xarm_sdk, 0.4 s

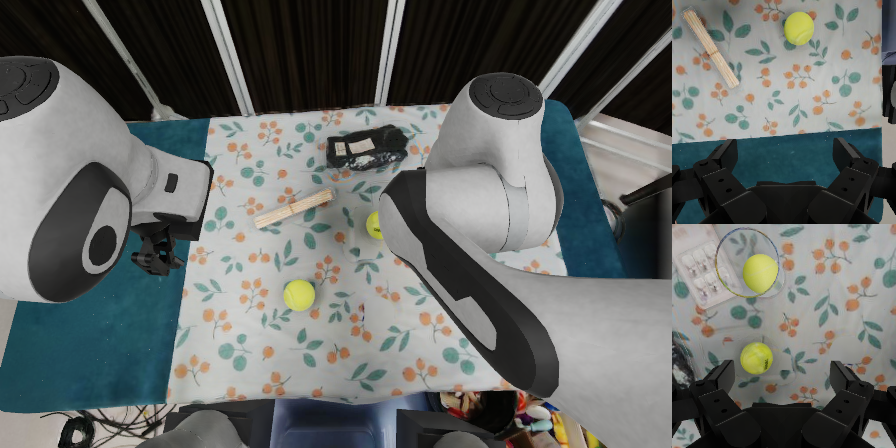R 431 -142 230, 1 0 -100, -100 0 -1, 85. L 341 247 320, 3 2 -100, -100 2 -3, 85. Camera 169 -2 851, 36 3 -93, 8 -100 -1
right.set_servo_cartesian([431.2, -142.3, 230.0, -179.4, 0.2, -90.2])
right.set_gripper_position(849)
left.set_servo_cartesian([341.5, 246.8, 320.2, -178.4, 1.2, -91.1])
left.set_gripper_position(849)

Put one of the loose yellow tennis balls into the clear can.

right.set_servo_cartesian([463.0, -105.8, 187.5, -180.0, 0.2, -90.2])
